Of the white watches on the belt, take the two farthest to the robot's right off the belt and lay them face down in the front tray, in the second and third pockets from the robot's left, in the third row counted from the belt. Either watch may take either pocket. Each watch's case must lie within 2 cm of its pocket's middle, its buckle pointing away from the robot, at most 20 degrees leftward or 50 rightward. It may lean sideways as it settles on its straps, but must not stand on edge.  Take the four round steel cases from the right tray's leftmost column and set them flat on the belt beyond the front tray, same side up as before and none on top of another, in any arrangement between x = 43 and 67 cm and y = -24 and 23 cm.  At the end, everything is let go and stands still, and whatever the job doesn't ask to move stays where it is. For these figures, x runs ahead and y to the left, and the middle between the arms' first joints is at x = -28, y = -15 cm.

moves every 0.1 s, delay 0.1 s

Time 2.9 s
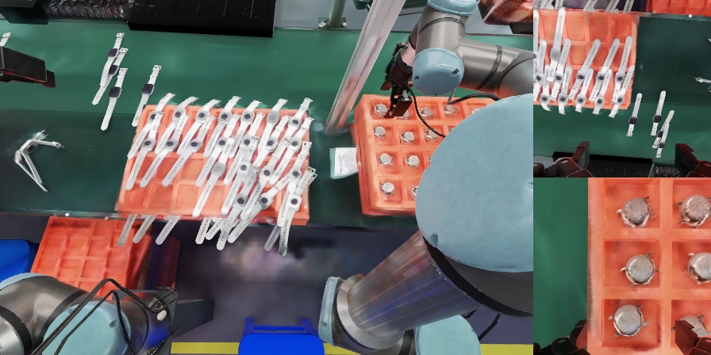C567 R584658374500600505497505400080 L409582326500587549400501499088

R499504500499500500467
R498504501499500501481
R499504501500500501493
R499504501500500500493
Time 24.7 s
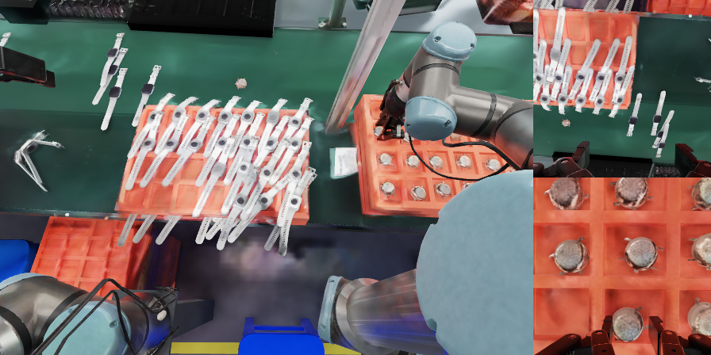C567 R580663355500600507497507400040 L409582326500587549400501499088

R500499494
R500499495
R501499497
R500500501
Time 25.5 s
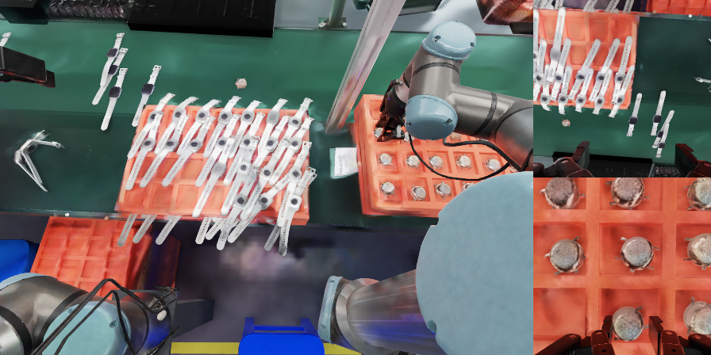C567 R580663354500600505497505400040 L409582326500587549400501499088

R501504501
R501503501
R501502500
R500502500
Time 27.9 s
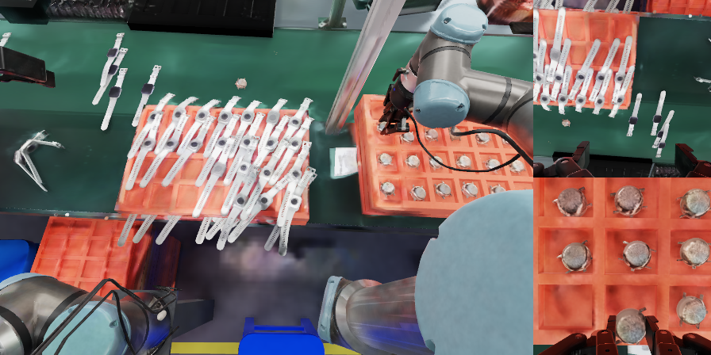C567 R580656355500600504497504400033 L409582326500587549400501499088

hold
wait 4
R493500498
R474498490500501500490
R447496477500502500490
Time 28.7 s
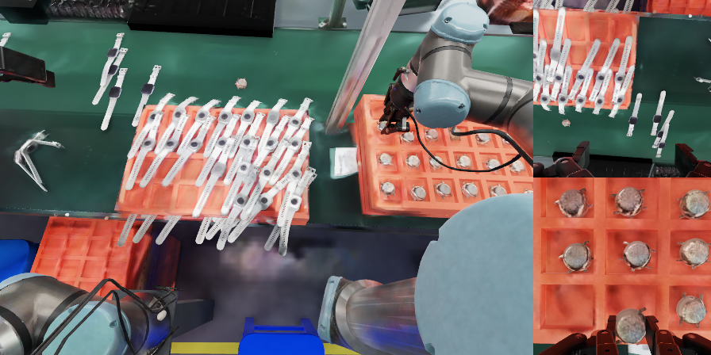C567 R580656354500600504497504400033 L409582326500587549400501499088

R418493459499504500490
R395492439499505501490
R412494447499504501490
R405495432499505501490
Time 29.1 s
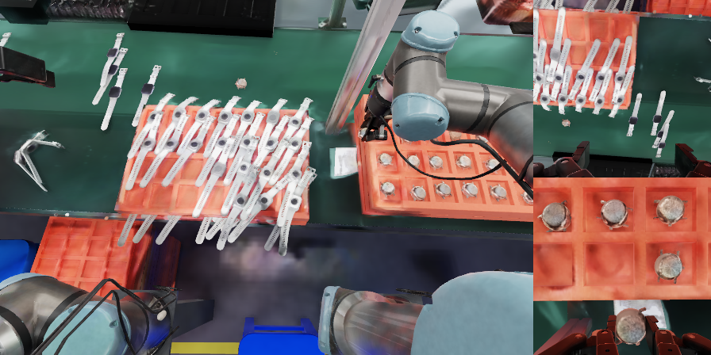C567 R563654346500600504494504400032 L409582326500587549400501499088

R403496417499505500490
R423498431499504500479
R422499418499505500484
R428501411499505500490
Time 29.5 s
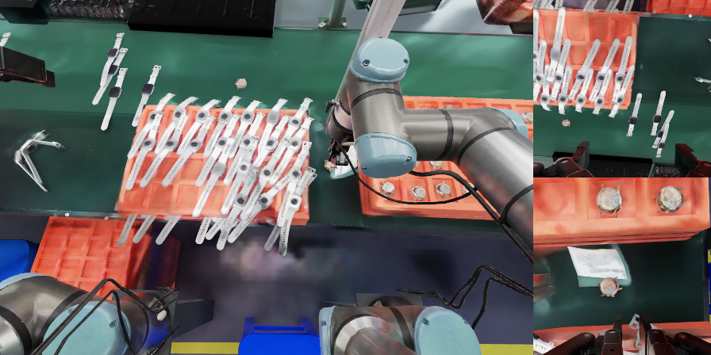C567 R541653329500600503490503401018 L409582326500587549400501499088

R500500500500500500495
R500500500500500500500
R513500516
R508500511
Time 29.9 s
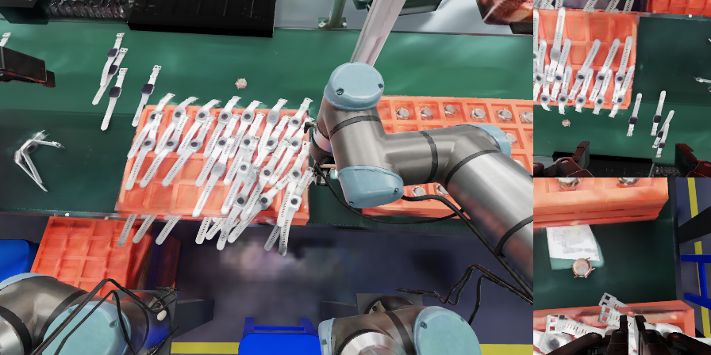C567 R533653320500600503489503401010 L409582326500587549400501499088

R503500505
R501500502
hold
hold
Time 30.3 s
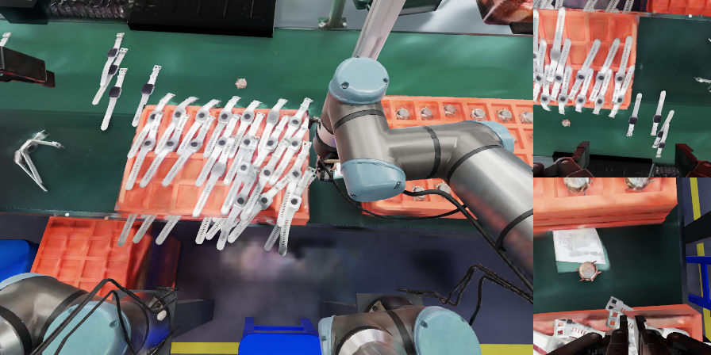C567 R534653322500600503489503401010 L409582326500587549400501499088

hold
R508510513499501500500
R528533538498504500500
R550557559497506500500
R557564562497507500500
R547552549497506500500
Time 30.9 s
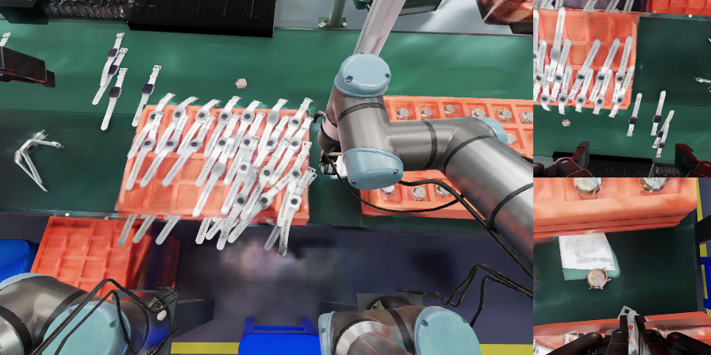C567 R539659330500600502486502401010 L409582326500587549400501499088

R532536531498504500500
R518520516
R509510508
R504504503
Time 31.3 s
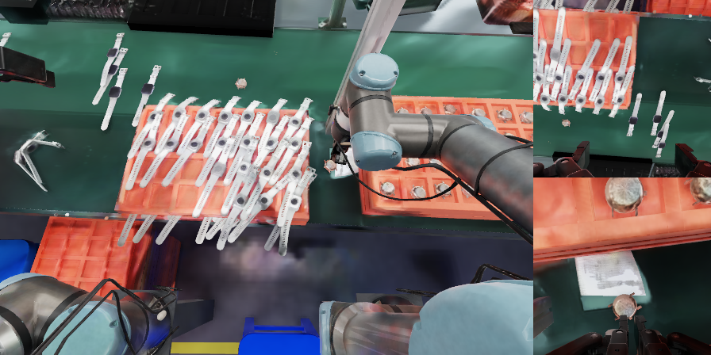C567 R549670339500600500482500402010 L409582326500587549400501499088

R502502501
hold
hold
hold
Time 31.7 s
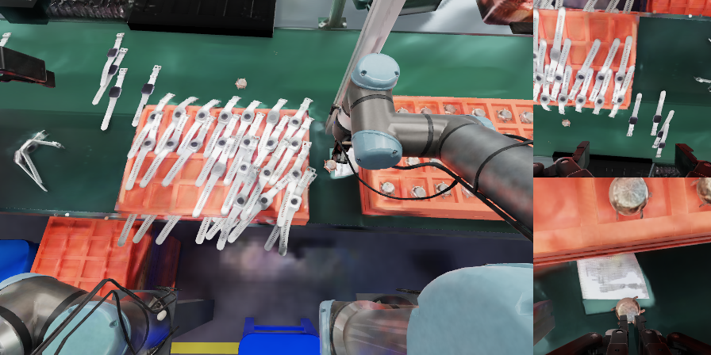C567 R549670340500600500482500402010 L409582326500587549400501499088

hold
R499505499500499500534
R499511499500499500534
R499516500500498500534
R499521500500498500533
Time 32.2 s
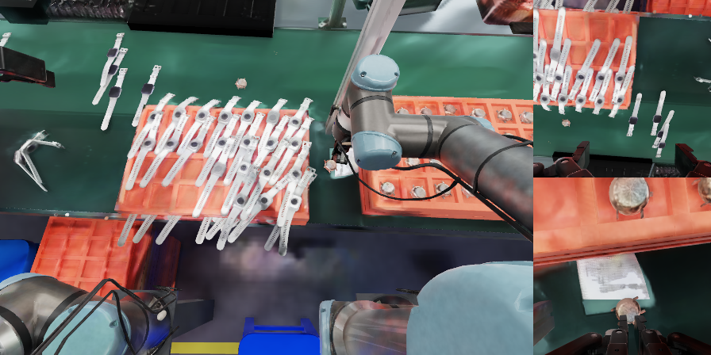C567 R549671340500600500482500402018 L409582326500587549400501499088

R499523500500498500519
R499524500500498500505
R499523500
R499522500500498500500
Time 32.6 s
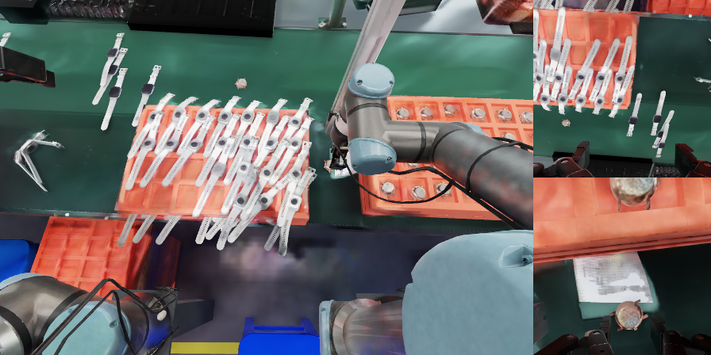C567 R549676340500600500484500401044 L409582326500587549400501499088

R500520500
R500518500
R500514500
R500512500
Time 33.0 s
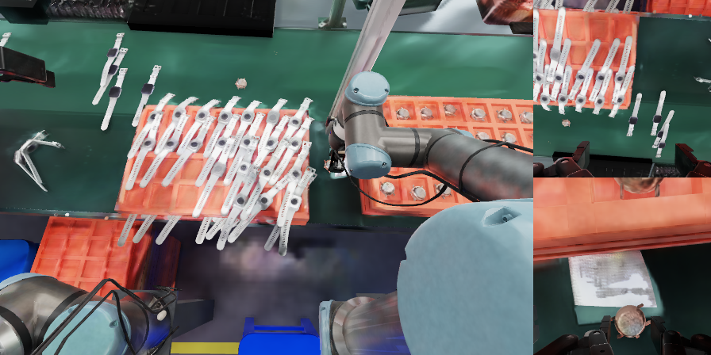C567 R549681340500600500485500401044 L409582326500587549400501499088

R500508500
R500506500
R500504500
R500503500
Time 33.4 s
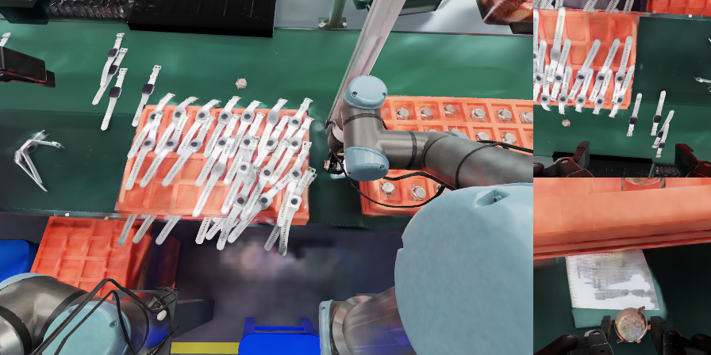C567 R549683340500600500486500401044 L409582326500587549400501499088

R500502500500500500466
R500501500500500500466
R500501500500500500466
hold
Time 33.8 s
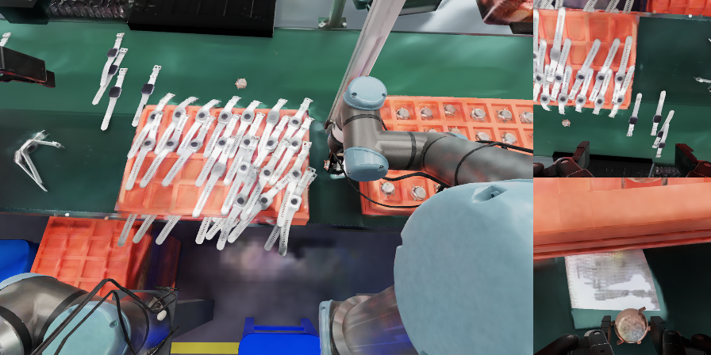C567 R549684340500600500486500401038 L409582326500587549400501499088

R500500500500500500478
R500500500500500500478
R500498500500500500478
R500496500
R500490500
R500484500
R500478501
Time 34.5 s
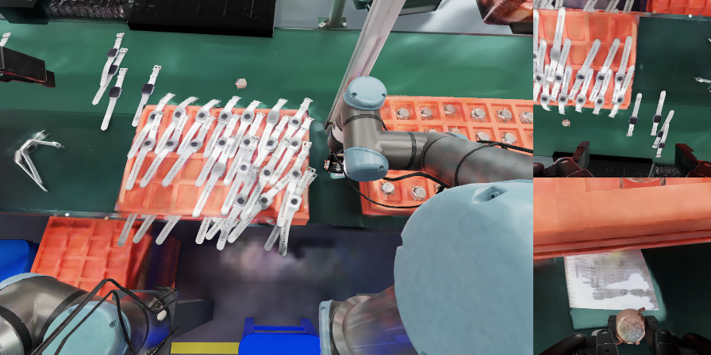C567 R549684340500600500486500401032 L409582326500587549400501499088

R500475501
R500474501
R500473501
R500473501
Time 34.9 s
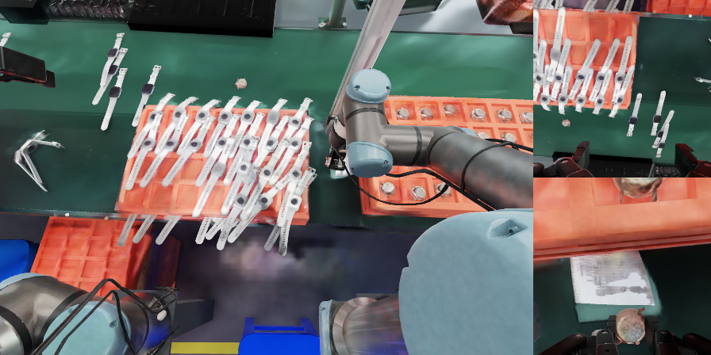C567 R549679340500600500486500401032 L409582326500587549400501499088

R500473501
R499473500
R498473500
R497473500
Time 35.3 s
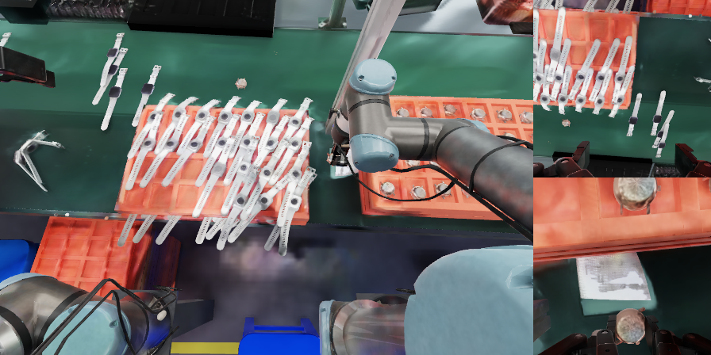C567 R549673340500600500486500401032 L409582326500587549400501499088

R496474501
R495474501
R495474501
R495473501
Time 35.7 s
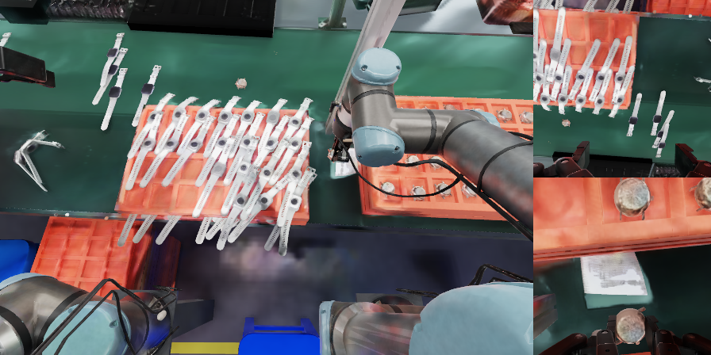C567 R549667340500600500486500401032 L409582326500587549400501499088

R495474501
R496480500
R497486500
R498491500
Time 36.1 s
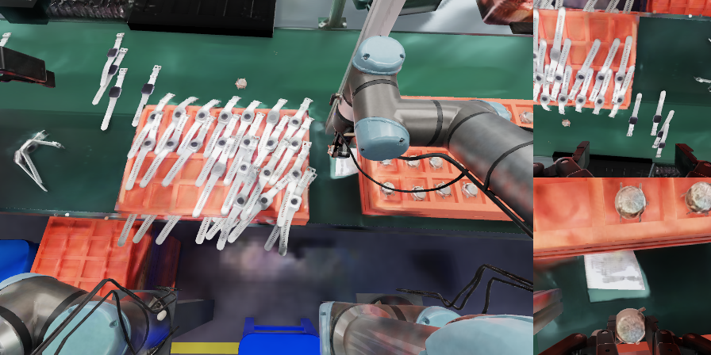C567 R548661340500600500486500401032 L409582326500587549400501499088

R499495500
R499497501
R500498501
hold
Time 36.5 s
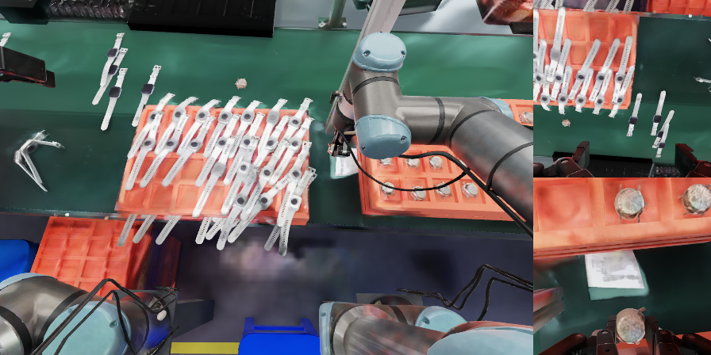C567 R547660340500600500486500401032 L409582326500587549400501499088

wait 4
R491496505
R465483518500502500490
R426467531500504500490
R386453539499506500490
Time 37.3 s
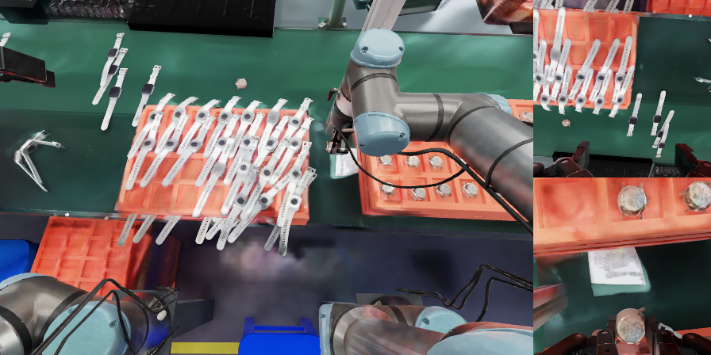C567 R544658342500600500485500401032 L409582326500587549400501499088

R399459532499505500490
R378454526499506500490
R376456515499506500490
R401466508500504500490
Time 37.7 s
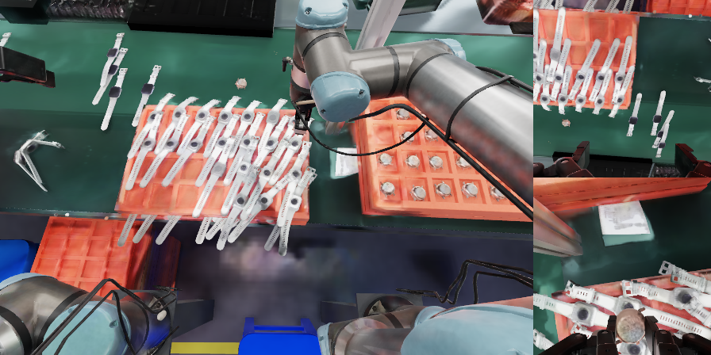C567 R519647350500600500481500402032 L409582326500587549400501499088

R417473502500504500490
R446484499
R467491498
R482496499
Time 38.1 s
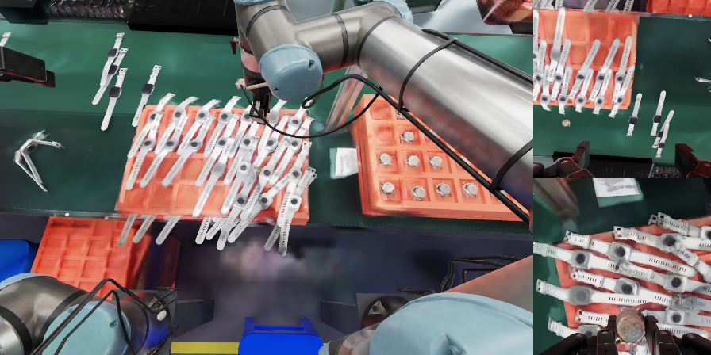C567 R498640351500600500477500403032 L409582326500587549400501499088

R491499499
R497500500
hold
R503501500
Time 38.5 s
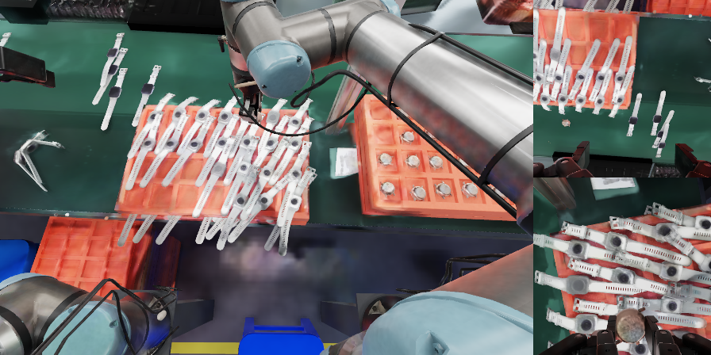C567 R494639351500600500476500403032 L409582326500587549400501499088

R503501500
R503501500
R503501500
R502501500
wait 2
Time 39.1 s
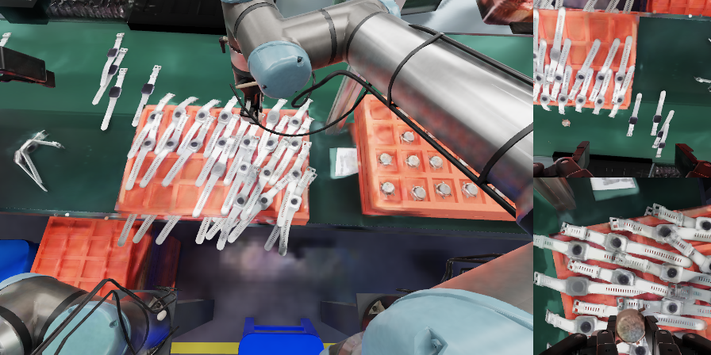C567 R495639351500600500477500403032 L409582326500587549400501499088

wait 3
R498499504
R493500516
R485502534500501500490
R476507554499502500490
R467513574499503500490
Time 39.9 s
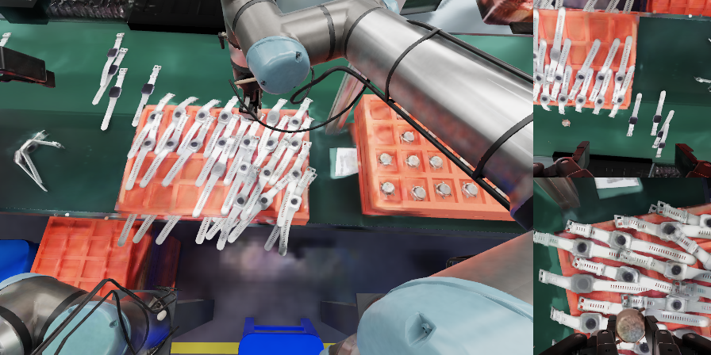C567 R493639354500600500476500403032 L409582326500587549400501499088

R460521590499504500490
R454531601500505500490
R451542607500505500490
R450553607500505500490
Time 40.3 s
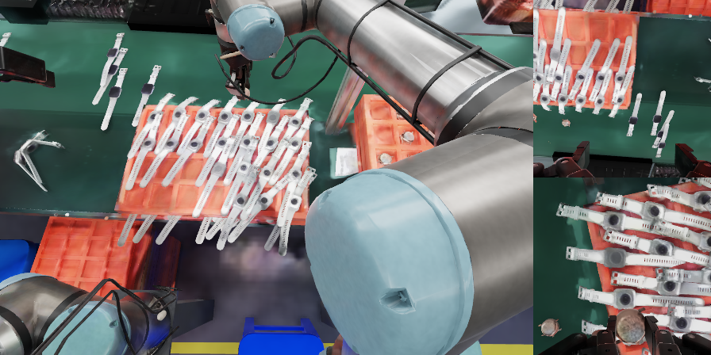C567 R484643375500600500473500404032 L409582326500587549400501499088

R452561602500505500490
R455567593499505500490
R460570581499505500490
R466567567499504499490
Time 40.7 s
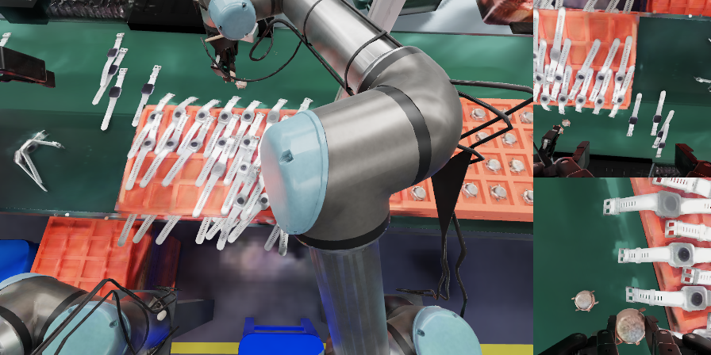C567 R473655400500600500469500405032 L409582326500587549400501499088

R473560551499504500490
R480547535
R488532522
R493520512
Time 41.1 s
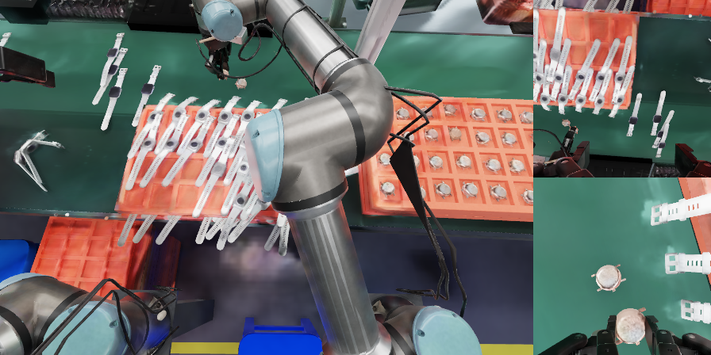C567 R466669413500600500466500406032 L409582326500587549400501499088

R496512505
R498507502
R498505500
R499504499
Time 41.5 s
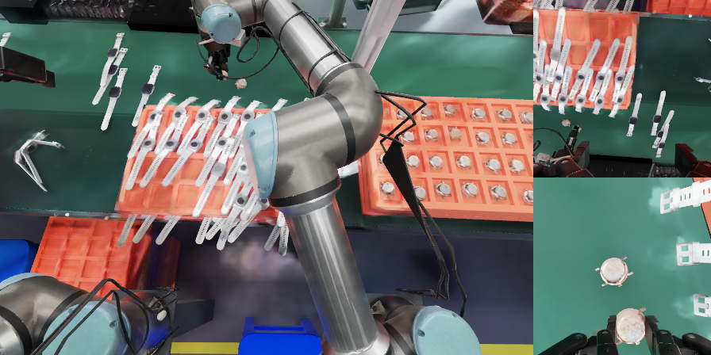C567 R464672416500600500465500406032 L409582326500587549400501499088

R499502499
hold
hold
hold
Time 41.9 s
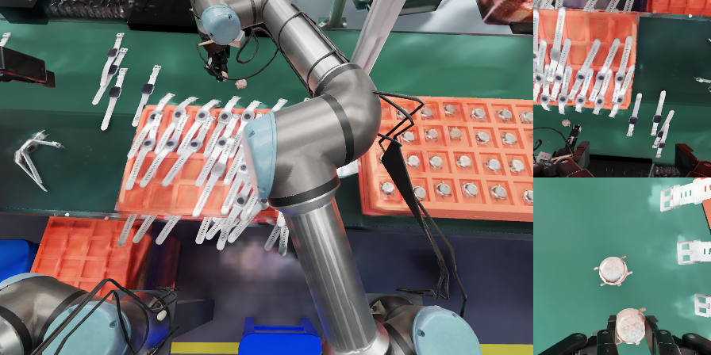C567 R464673416500600499465499406032 L409582326500587549400501499088

hold
R500505500
R500511500
R500516500
R500520500
R501518500
R501516500
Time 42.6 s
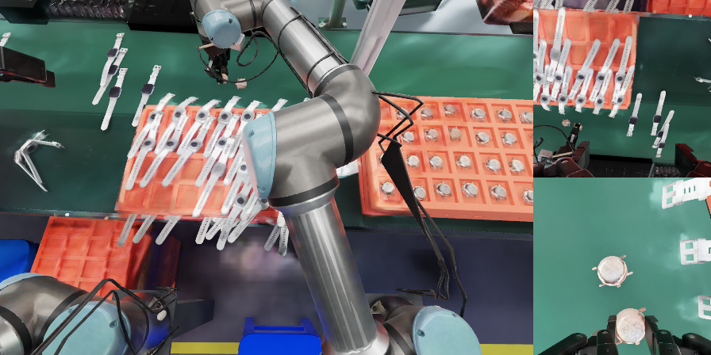C567 R464676415500600499465499406032 L409582326500587549400501499088

R501514500
R500512500
R500510501
R500508501
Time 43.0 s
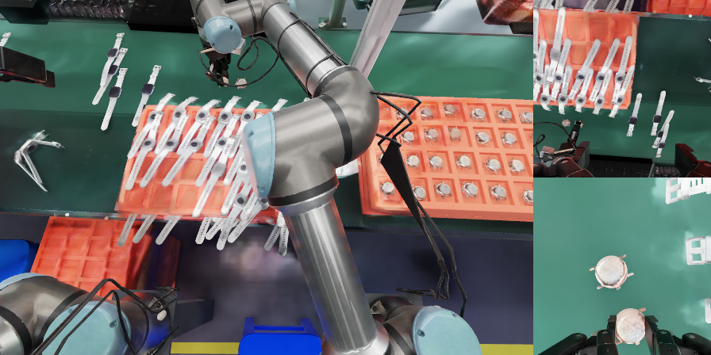C567 R464679415500600499465499406032 L409582326500587549400501499088

R500506501
R501504500500500499514
R501503500500500499508
R501502500500500499508
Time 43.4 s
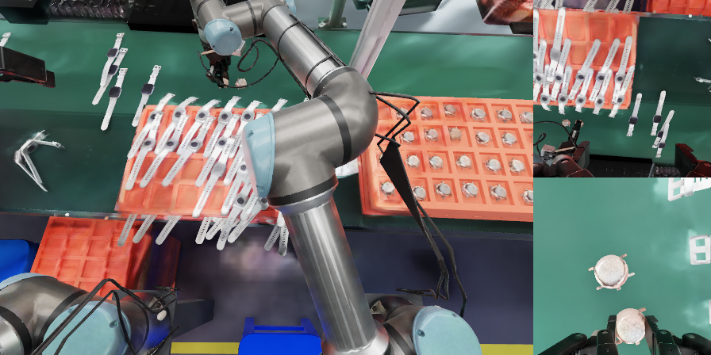C567 R464681415500600499465499406032 L409582326500587549400501499088

R500501500500500500508
R500494500
R500488500
R500482500
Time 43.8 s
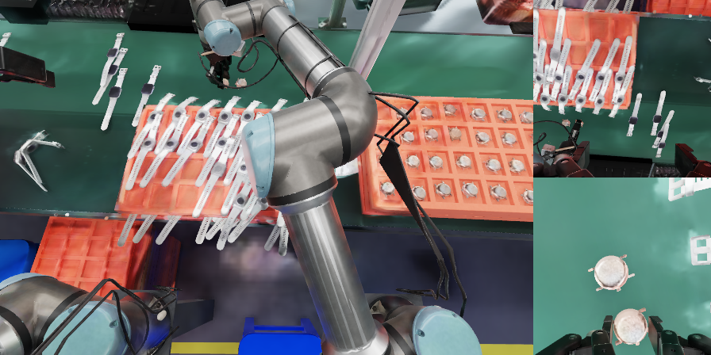C567 R464681415500600499465499406040 L409582326500587549400501499088

R500477501
R500473501
R500471501
R500477501
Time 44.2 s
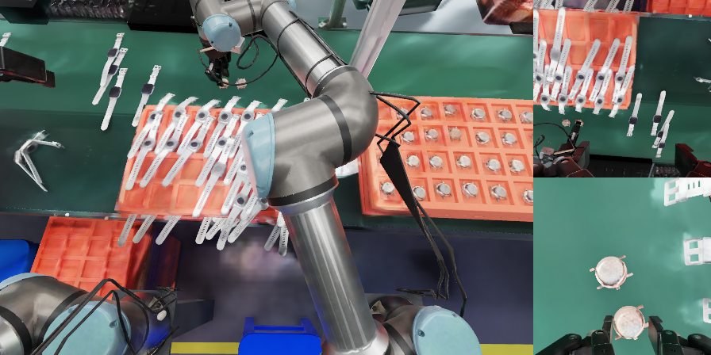C567 R464678415500600499465499406040 L409582326500587549400501499088

R500483501
R500488501
R500492501
R500493501
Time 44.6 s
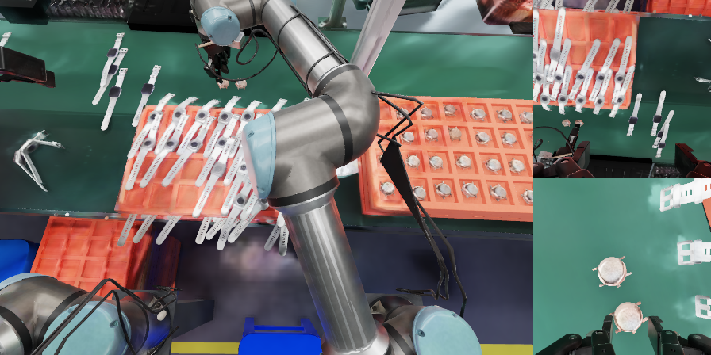C567 R464674415500600499465499406040 L409582326500587549400501499088

R500494501
R500496501
R500498501
hold
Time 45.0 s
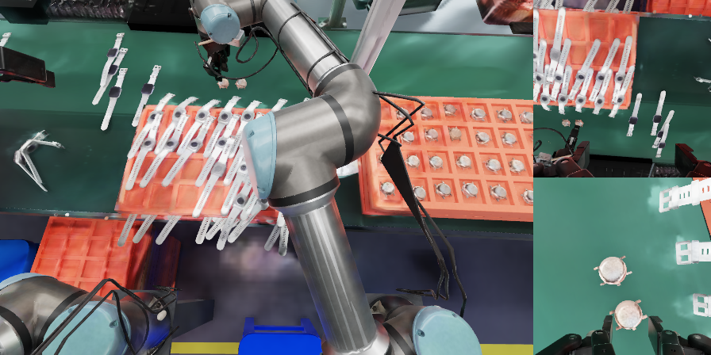C567 R464673415500600499465499406040 L409582326500587549400501499088

hold
hold
hold
hold
R500502499
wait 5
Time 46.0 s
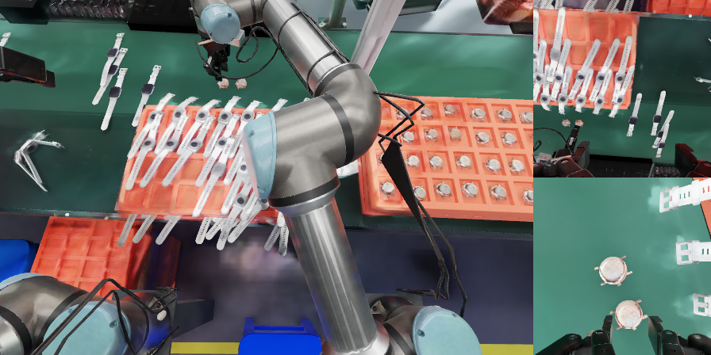C567 R464673416500600499465499406040 L409582326500587549400501499088

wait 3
R501496499
R504486493
R509471485501498500500
R516453473
R523436460501496500500
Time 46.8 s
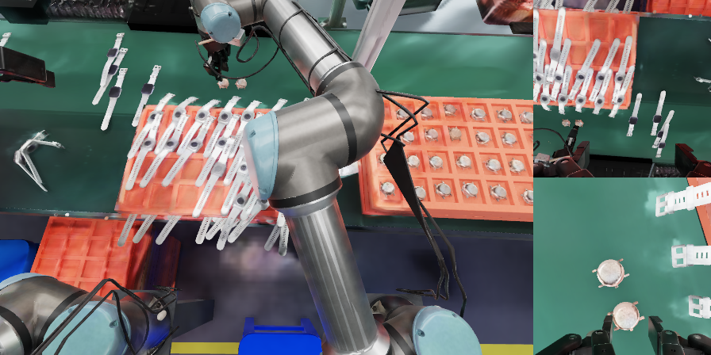C567 R465670414500600499466499406040 L409582326500587549400501499088

R531423445501495500500
R539415429501494500500
R546412414501494500500
R537432429501495500500
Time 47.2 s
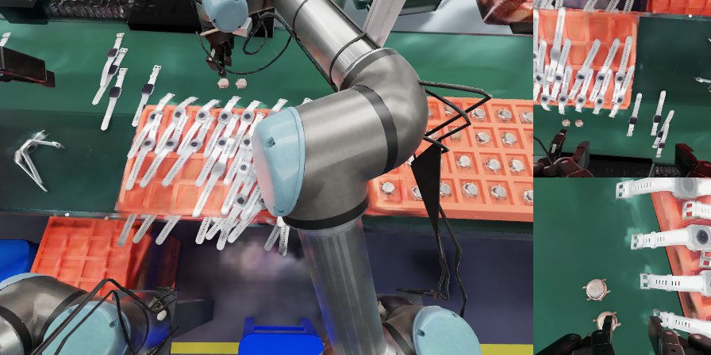C567 R471653402500600500469500405040 L409582326500587549400501499088

R542436419501495500500
R545441409501495500500
R551443394501494500500
R542457413501495500500
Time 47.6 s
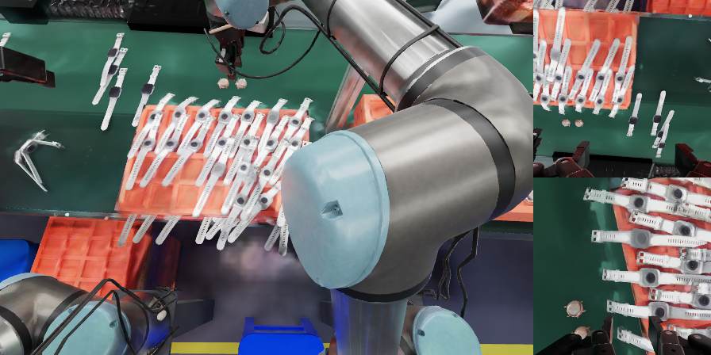C567 R482636382500600501474501404040 L409582326500587549400501499088

R544463406501495500500
R545472402501495500500
R547478396501495499500
R546485396501495499500
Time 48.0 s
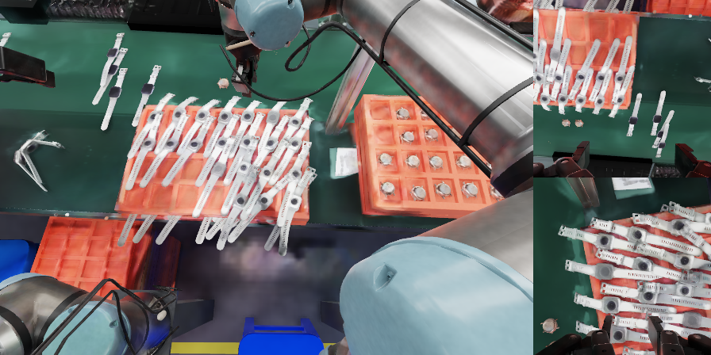C567 R493626359500600502478502402040 L409582326500587549400501499088

R542493404501495499500
R535498420501496500500
R526501440
R517502462
